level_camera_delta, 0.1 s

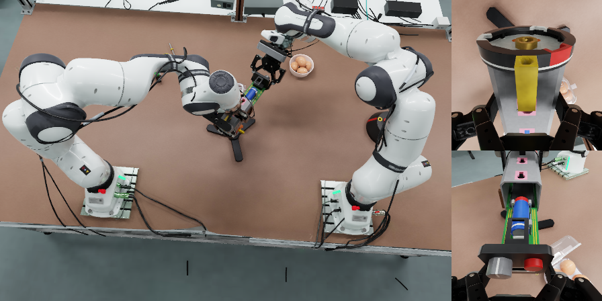R 160 1078 723, -40 72 -56, -82 -1 57, 78. L 46 1038 555, 14 96 23, -82 -2 57, 75. Camera 1276, 1 93 36, 100 -1 0

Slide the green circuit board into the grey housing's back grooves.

R497503494498500501460 L491526489494502503460
